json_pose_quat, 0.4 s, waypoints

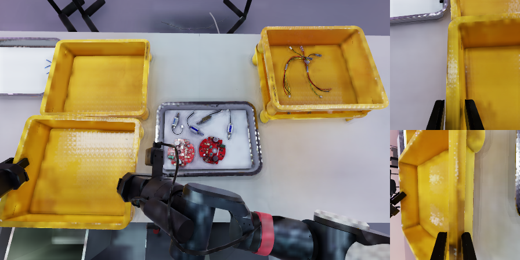R 137 187 96, 28 70 -65, -2 -68 -74, 14. L 183 512 95, 65 7 -76, -2 -99 -10, 21. Camera 130 17 611, 29 -1 -96, 1 -100 1
{"right": {"position": [0.137, 0.187, 0.096], "rotation": [0.396, -0.907, 0.064, -0.125], "gripper": 0.014}, "left": {"position": [0.183, 0.512, 0.095], "rotation": [0.045, -0.938, 0.025, -0.343], "gripper": 0.021}}

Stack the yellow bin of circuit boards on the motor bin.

{"right": {"position": [0.150, 0.188, 0.158], "rotation": [0.403, -0.905, 0.063, -0.126], "gripper": 0.000}, "left": {"position": [0.197, 0.514, 0.156], "rotation": [0.048, -0.937, 0.026, -0.344], "gripper": 0.000}}
